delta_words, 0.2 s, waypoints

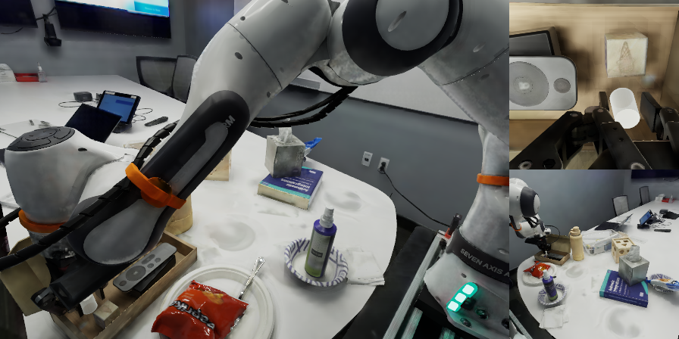R -285 463 314, -8 100 5, -50 1 -87, 37. Camera 489, 3 45 89, 100 -7 0

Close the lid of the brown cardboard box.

R up 3 near 1 tipaway 0 open 1
